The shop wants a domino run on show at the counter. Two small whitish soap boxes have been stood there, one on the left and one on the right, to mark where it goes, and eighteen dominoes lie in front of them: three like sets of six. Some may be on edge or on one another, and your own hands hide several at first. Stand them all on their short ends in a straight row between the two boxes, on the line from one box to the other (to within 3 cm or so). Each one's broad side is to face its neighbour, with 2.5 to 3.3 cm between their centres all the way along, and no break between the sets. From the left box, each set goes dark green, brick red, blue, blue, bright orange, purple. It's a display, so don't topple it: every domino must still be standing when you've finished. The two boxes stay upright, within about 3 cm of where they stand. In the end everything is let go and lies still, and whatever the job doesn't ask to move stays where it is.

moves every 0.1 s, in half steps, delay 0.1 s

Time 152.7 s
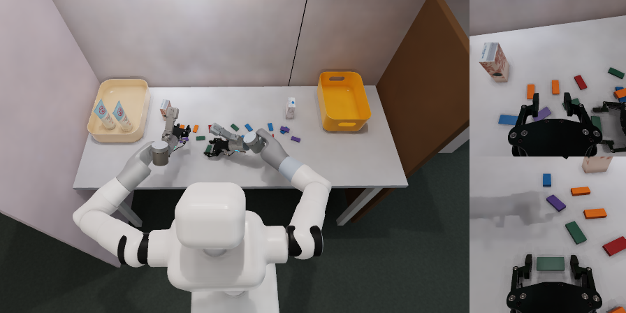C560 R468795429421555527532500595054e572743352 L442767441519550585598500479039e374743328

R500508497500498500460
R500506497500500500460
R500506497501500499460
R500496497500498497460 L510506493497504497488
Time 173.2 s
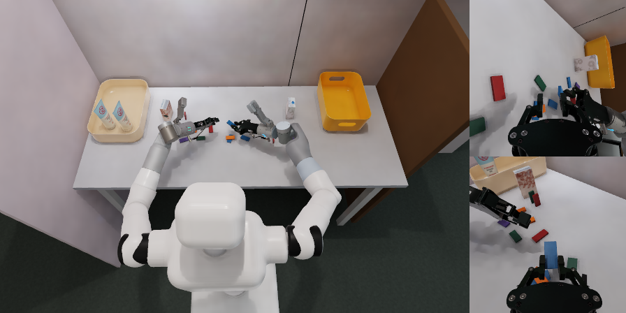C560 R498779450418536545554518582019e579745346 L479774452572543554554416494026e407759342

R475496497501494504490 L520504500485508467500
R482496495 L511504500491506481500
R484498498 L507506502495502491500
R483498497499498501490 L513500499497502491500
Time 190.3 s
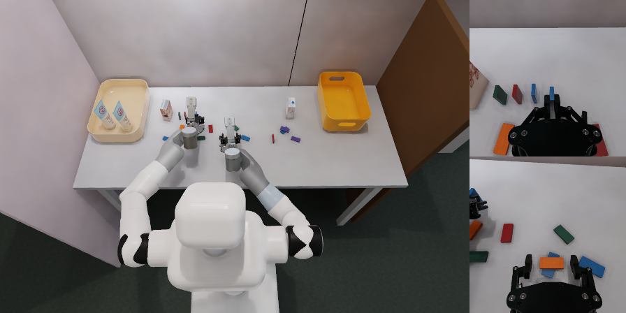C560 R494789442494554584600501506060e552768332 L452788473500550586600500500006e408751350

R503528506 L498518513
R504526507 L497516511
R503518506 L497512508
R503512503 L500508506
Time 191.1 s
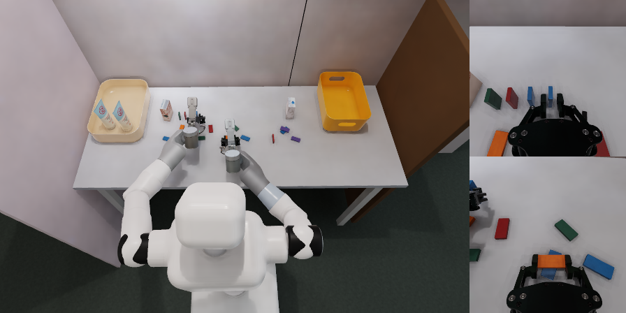C560 R495794444495555583600500506041e554767333 L453791475500550587600500500018e410751350

R500490500500500500460 L495496489
R500480500501500499460 L496488479
R500472500507490496490 L499476462
R501472501511482495490 L503470451499502499500
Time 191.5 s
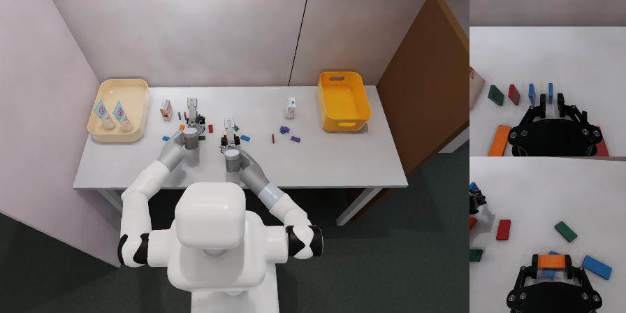C560 R494791443492553584600500509041e556766333 L452788471499550586600501501018e407752349

R508476500519476491490 L514472445497508497508
R507476499522472488490 L522474445496510496508
R511480495522470488490 L528478445493516496506
R511478495522470488490 L534478446492520494500
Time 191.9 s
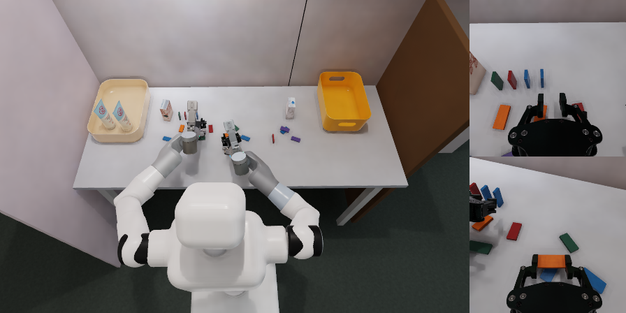C560 R494787443477542588595491529041e568763333 L458783460508553584600497493026e400753344

R516482490523470486490 L531478448490524493500
R514482489523468486490 L534480448486530491500
R517486486522470488490 L529480450486532491500
R517486486522470488490 L532476453488534490500
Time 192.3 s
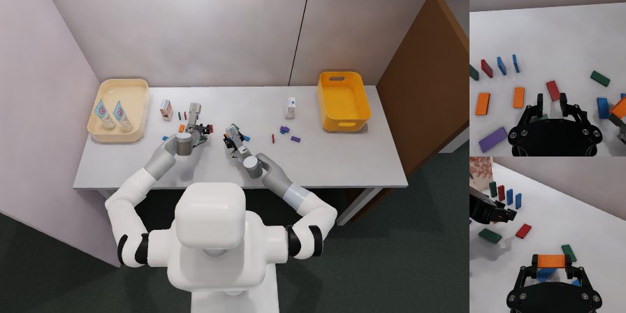C560 R495782440457529586583475550041e582756331 L468779447532561573594487469026e393750342

R516490485522470488490 L532478453486534491500
R519492485522470488490 L532478453486532491500e483484500
R517496483522470488490 L535478456486532491500e487482504
R519496485522472488490 L538482456486534491500
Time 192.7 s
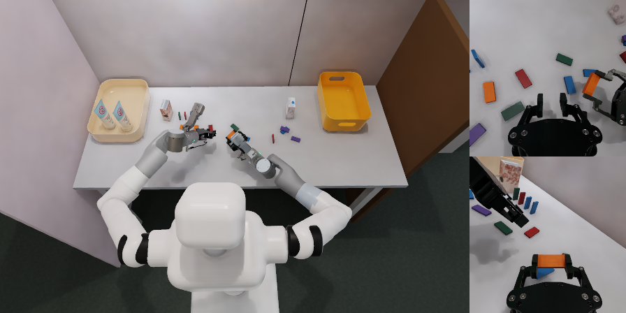C560 R497780436441520578569462561041e590751330 L476776437551564557583477450026e389746342

R516496485522472488490 L533486460486534491500
R516494485522470488490 L532490461485532493500
R515494483522470488490 L523492472485532493500
R514494486523472486490 L520492481486532491500e502446531
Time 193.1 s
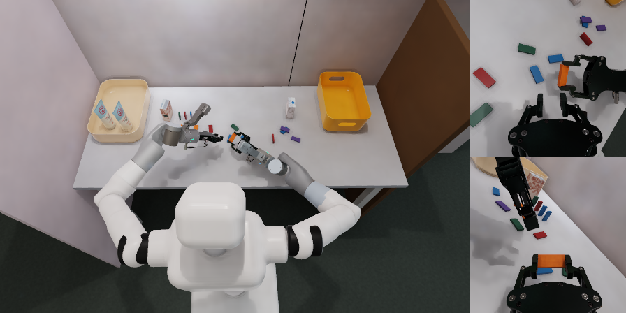C560 R499779432426513566550447568041e595746329 L484773428569565533565465433026e389740346

R510494485522472488490 L514496489486532494500e509440536
R509492483522470488490 L510498493487532495500
R507492485522470488490 L514498495487528493500
R505490487522472488490 L514500495487526493500
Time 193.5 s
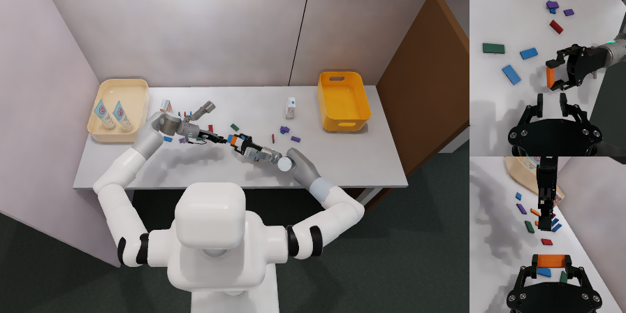C560 R500778427413511549529432568041e595743332 L488772424578562508544453424026e393731353

R499488487523470489490 L516502496490522496500
R493486487521470491490 L517504498492518497500
R494490497511484495490 L510504499496510498500
R493490498510488496490 L508504503497504500500
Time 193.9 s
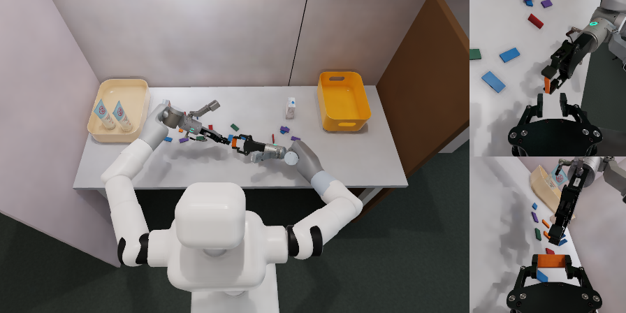C560 R500775425407511534513422562041e594741336 L492772422580559493532447421026e400727358

R490490493510486496490 L510504502
R490488496510486496490 L514506500497504500500
R492492497506492497490 L507504502e513488507
R493494498 L507504502
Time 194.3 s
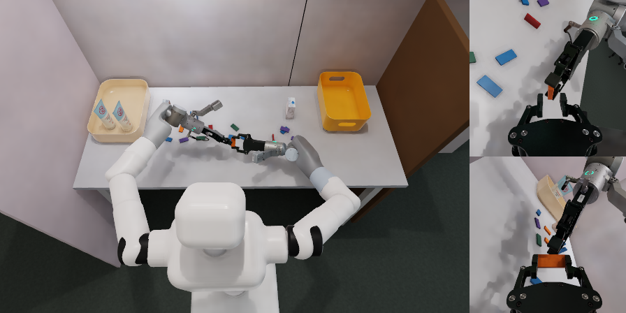C560 R498774423404512526505419558041e593740338 L494773422581558490530446421026e403726359

R492494494 L507506504
R492492491501498499490 L511506500
R496494496 L506504500
hold
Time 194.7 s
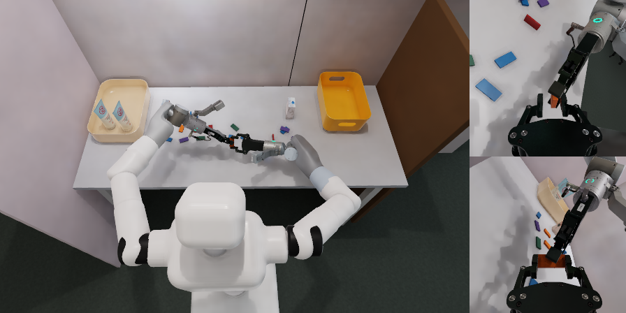C560 R497772422404512525505418557041e593740338 L496773423580559490530446421026e404725360

hold
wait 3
L500500497501498501500
L499498496500498503474
L497496494500498503474
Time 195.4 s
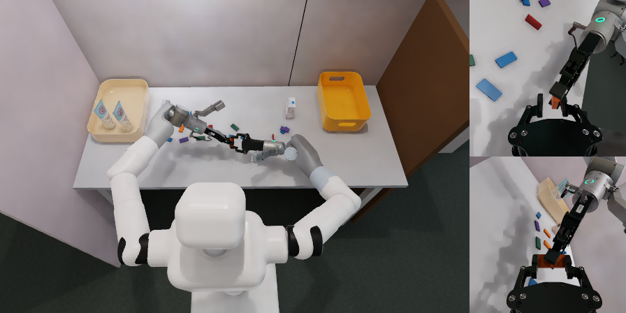C560 R497772422404512525505418557041e593740338 L496773422580560491531446422015e404726360

L496496498501498501486
L493498504500498500495
R500502500500500500518 L493500504500498500495
R500502500500500500518 L493500504500498500495
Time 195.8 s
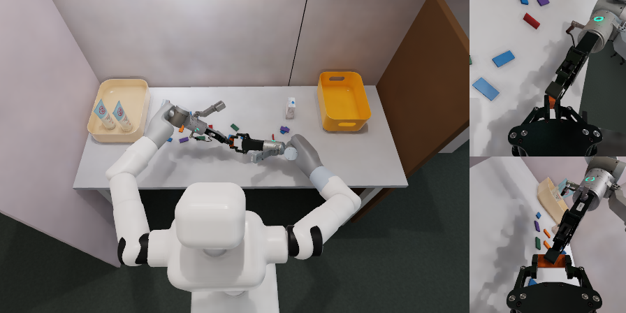C560 R497772422404513525504418557048e594739337 L496773422580560491532447422007e403726360

R506494489500502500515 L490506512
R510486479 L487512521
R533486480494510506500 L481518529503498503495
R550484483490520510500 L479518533503494503495
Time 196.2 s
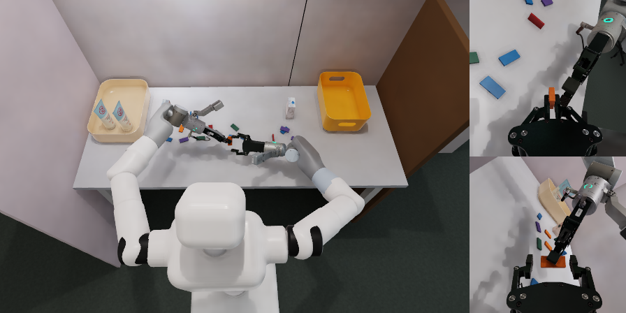C560 R501770419405511530509420559057e598738332 L493776426580560493533447422007e405726360

R562496493486528511500 L475516535503490503495
R564502503484532512500 L474516533504490504495
R563510509484534512500 L472514532507486504495
R563510511483534514500 L471512533508482506495
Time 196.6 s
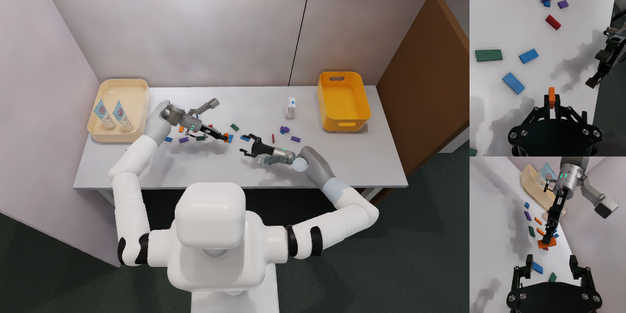C560 R512770419412507548528427562057e604736324 L489778433578562501540451423007e404726360

R562514516483534514500 L468510530508480506495
R560514517483534514500 L471508530511476506495
R559514516483534514500 L471508528511474506495
R560514517484534512500 L471506525511472506495
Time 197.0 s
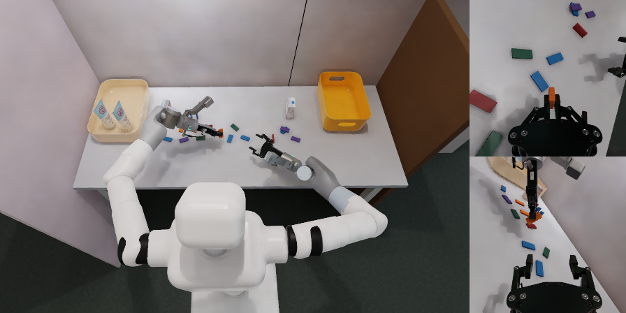C560 R525773423427507568551439561057e608734317 L483781440573566520556460428007e399730356

R559514518484532512500 L471506528515468507495
R558514520484532515500 L473508526515468507495
R558514520484534515500 L473508523515468507495
R556516518483534514500 L473506526514466509495
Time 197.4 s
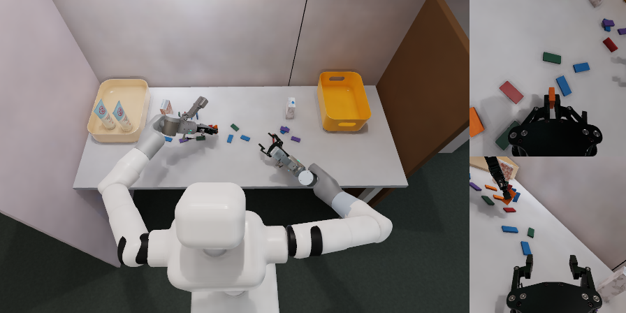C560 R539777428447510584573454551057e610733313 L475782448558566547577473443007e394737351

R558516520484532512500 L474506525514468509494
R556514521486532514500e499510487 L475506526517468509495
R556514521484534515500e497512489 L474508528517466509495
R553518518484534515500 L477510525514468509495
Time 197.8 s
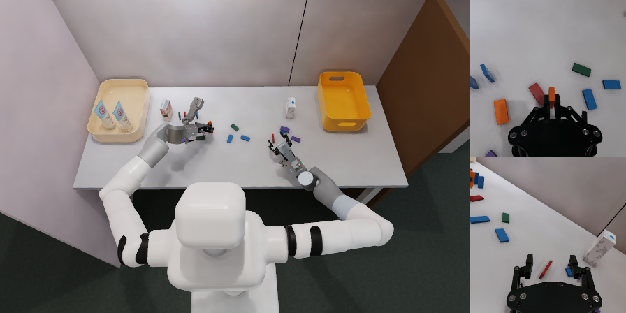C560 R550780432466515593586466538057e610734311 L469784455540563566590485460007e394743348

R552518520484532512500 L482508525513470507495
R552514522484532515500 L480508528514470506495
R541508519484534515500 L482508525514472506495
R531508515486534514500 L483510522510474507495
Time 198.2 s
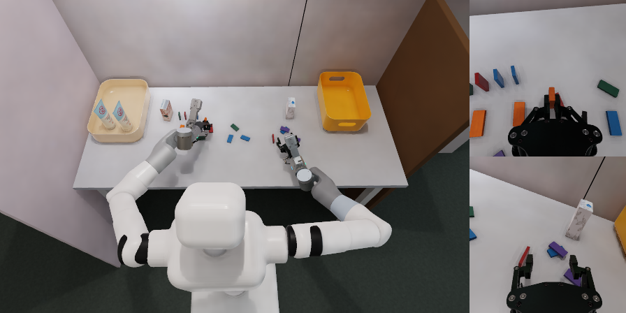C560 R563785436491527596597480515057e608737312 L463785461518557580598494483007e399748348

R518504510487532515500 L488508520508478506495
R517502512487532515500 L491506520508482506495
R514500512487532515500 L490510518507484504495
R514500512485532517500 L490510518507486504495
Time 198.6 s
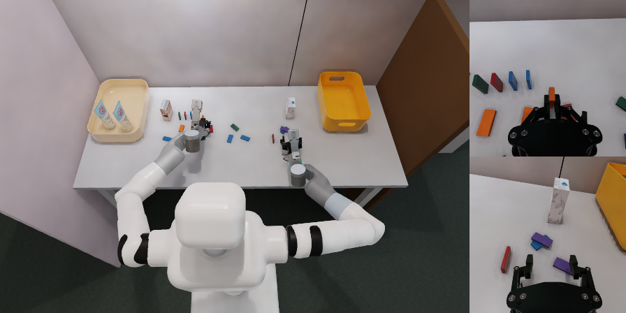C560 R568787437511538592599490492057e605741315 L460786466504552585600498496007e405750349

R514500512485532517500 L491512520504490504495
R514500512487532515500 L495512518503494503495
R505498509493518510500 L495504513
R504498507494514508500 L498504510
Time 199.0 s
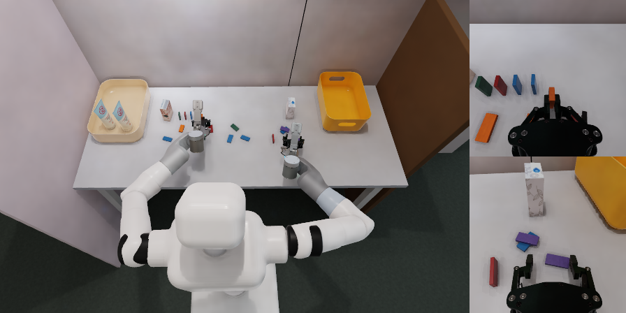C560 R570788438523546586597496476057e601745319 L459788468500551586600500500007e408751350

R514502506491520508500e474524514 L498504513
R511500509491520508500e471528516 L500506514
R504504504496512507500 L498502510
R504504504497508506500 L500502508
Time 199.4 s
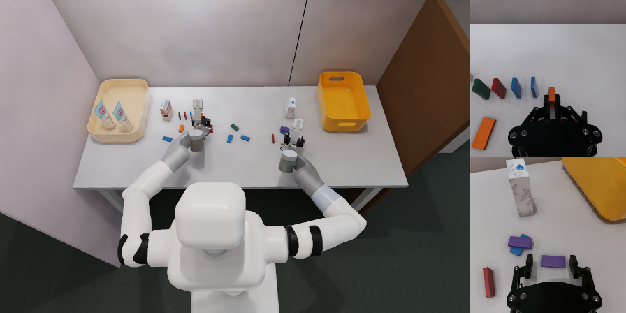C560 R572789439531552579593499464057e597749322 L459790471500551586600500500007e410750351

R511504503496510504500 L500504511
R510502504496508504500 L500504511
R504500504 L498500507
R503498503 L500498503
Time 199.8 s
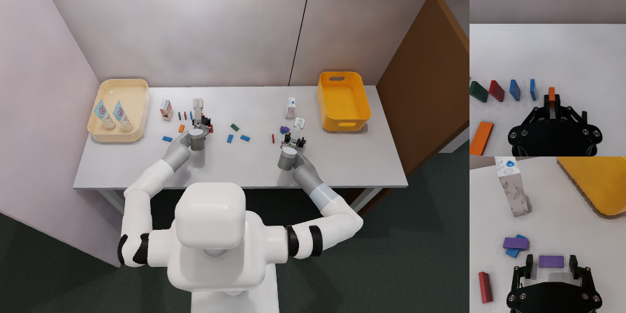C560 R574790439533555577592500461057e596750323 L459791472500551586600500500007e411750351

hold
hold
hold
hold
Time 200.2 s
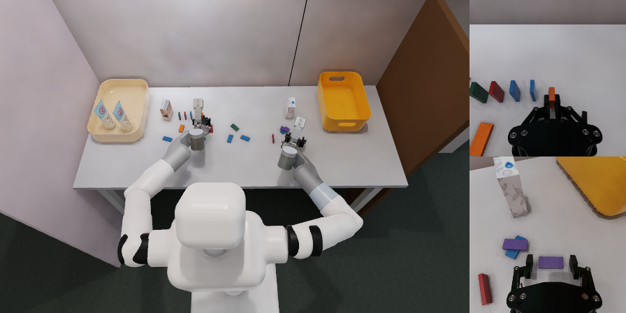C560 R574790439533555577592500460057e595750323 L459790472500550586600500500007e412750352

hold
R501510504 L500506508
R503522506501502499500 L500514514
R503528506 L500516514
R497532503 L501516513
R499524501 L501510510
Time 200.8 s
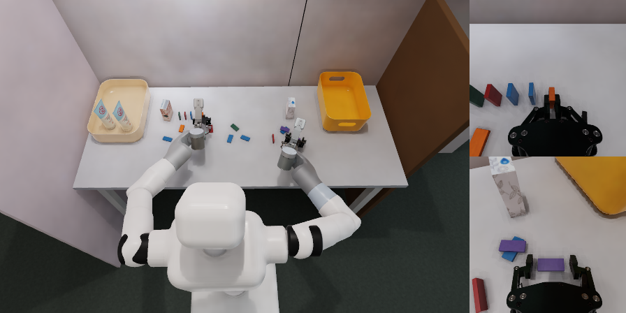C560 R575794441534554577591500459057e594751323 L460793475500550587600500500007e414749353

R499516499 L498508507
R499510499500500500460 L498504504500498500514
R497508497500500500460 L499504501500498500513
R496506498500500500460 L499504499499500501510
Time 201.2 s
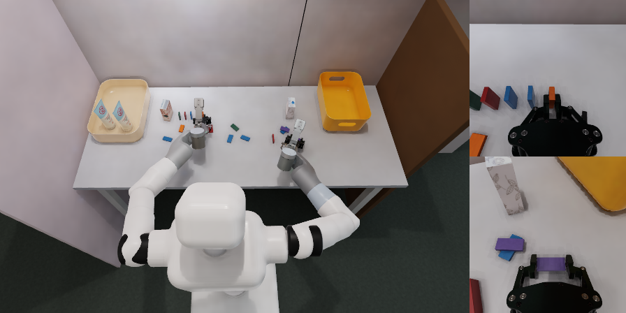C560 R575796441534554577591501459043e594752323 L460794476500550587600500501017e415749353

R496504498500500500460 L499504499
R497492497500498500460 L500494489
R497478497497498500460 L501486477
R489460494497496500490 L499478465
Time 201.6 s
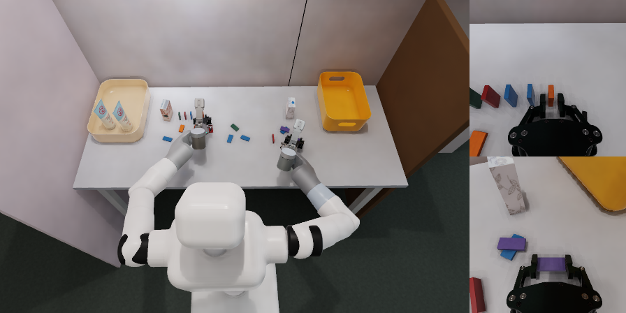C560 R574793440534556576592500460043e594751323 L460792473499550586600501501018e412750352

R478446494501494501490 L500474456503502500500
R465450489500488503490e506498492 L512472455511514503508
R455460485497484503490e506500492 L519478454515524507508
R448470480496480504490 L519484454518528510505
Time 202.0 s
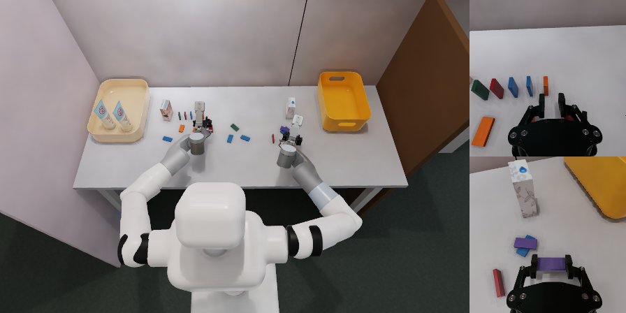C560 R566784438525558578595501469043e596749322 L463786465508542590599505489025e403751347

R447472482494476506490 L524484455520530512500
R449470482496472507490 L527486455520530512500
R449470482496468507490 L527486455520530512500
R451474480493464507490 L527488455521530513500
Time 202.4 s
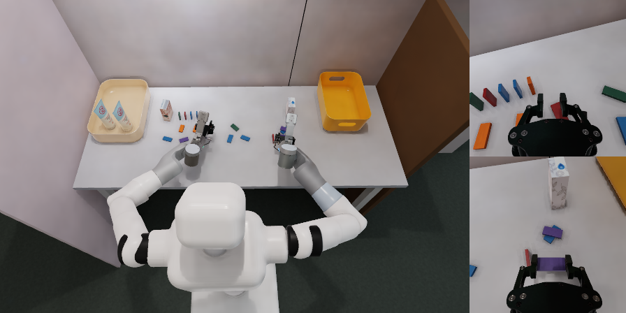C560 R553780434503563578599506491043e600745321 L470781456526529592593517469026e394750342

R449472482493464507490 L525486457521530513500
R452472482493464507490 L528488457520530512500
R449474482493464507490 L526486458520530512500
R451476483493464507490 L526486458521530513500
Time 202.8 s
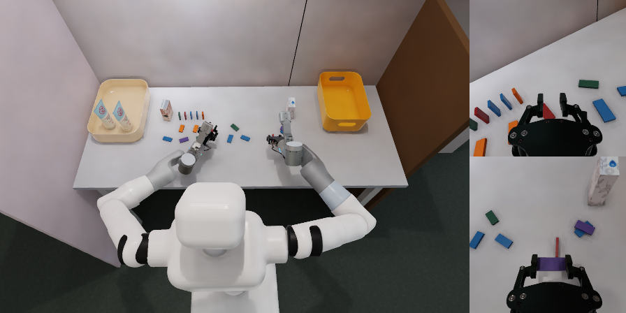C560 R543776430481567572598512515043e603741321 L476778448542519589584529454026e388748340

R448476483493464510490 L525484460521530513500
R452478485491466508490 L528486460520530512500
R449480485493464507490 L528484462522530512500e485494490
R447482485493464507490 L528484462522530512500e489496491
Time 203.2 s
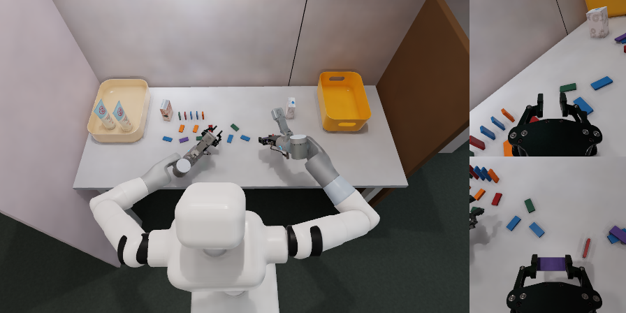C560 R530771425455569557588522543043e604737324 L484774438563508577566547441026e384745338

R445484483493464507490 L523488464520528512500
R442484486491464508490 L523488464520528512500
R442484486491464508490 L526484464521528513500
R449486490493464507490e490462545 L523486469521528513500
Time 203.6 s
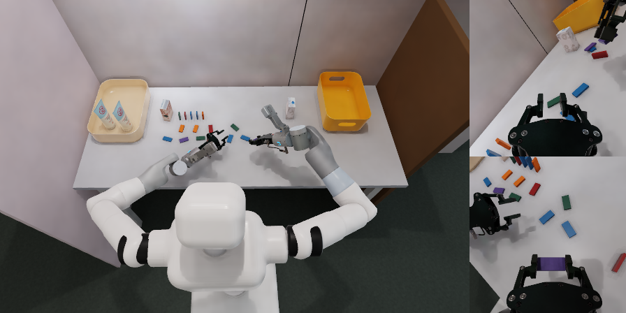C560 R519768421439568540573530561043e602734330 L490771431577504564549560437026e383744338

R459488492493464507490e490454548 L522488474522528512500
R475488499494466506490 L516492482522528512500
R477490502493466507490 L516492485520530512500
R479494501494470506490 L513492490522528512500
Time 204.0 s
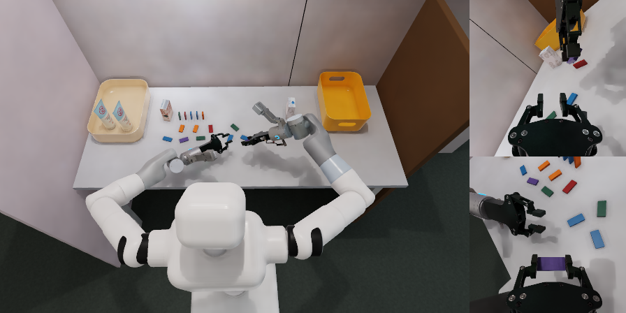C560 R511766419427566517552538576043e599727339 L495769425589502545529573439026e384741341

R479496501496476504490 L513492490522528512500
R477498499496480504490 L514494489521530513500
R477498502497484503490 L513490490522528512500
R486500502499490501490 L507492499513514505500
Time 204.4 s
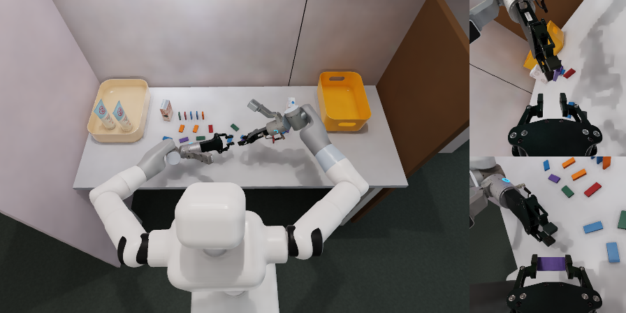C560 R507765419423563504539543582043e594724346 L498767421597505524509585448026e387739345

R487502501 L507496499507508504500
R489504500499496499490 L510498493507512504500
R484504498499494499490e490488512 L512492492508512503500
R492504500 L506496497506506503500
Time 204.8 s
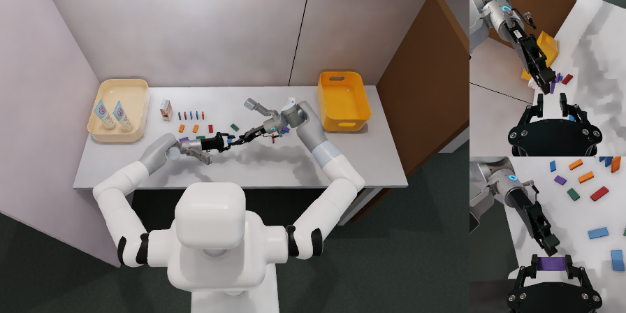C560 R504765419422563500536543583043e592723348 L500767420598506517503588452026e390738348

R493502501 L506496497
R490504501 L509496495
R486504500 L512496492
R493504498 L507498493
